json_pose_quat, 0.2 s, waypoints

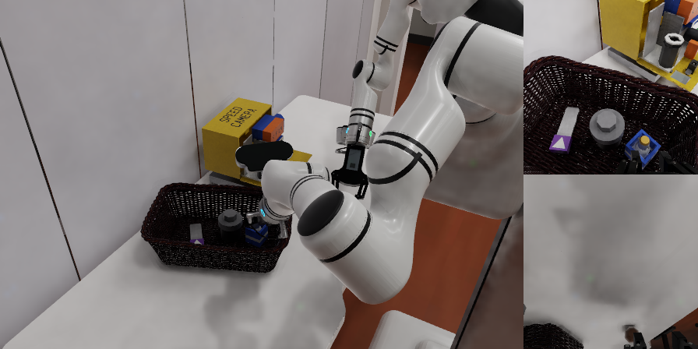R 210 -37 55, -19 74 -64, -97 -24 0, 35. L 322 162 91, 46 -44 -77, -70 -71 -1, 26. Camera -50 783 731, 42 -70 -58, -86 -51 0
{"right": {"position": [0.210, -0.037, 0.055], "rotation": [0.260, -0.715, 0.557, 0.333], "gripper": 0.035}, "left": {"position": [0.322, 0.162, 0.091], "rotation": [0.123, 0.870, -0.359, 0.314], "gripper": 0.026}}

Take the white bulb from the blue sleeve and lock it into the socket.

{"right": {"position": [0.211, -0.037, 0.055], "rotation": [0.260, -0.714, 0.558, 0.333], "gripper": 0.036}, "left": {"position": [0.326, 0.157, 0.089], "rotation": [0.125, 0.871, -0.359, 0.312], "gripper": 0.025}}
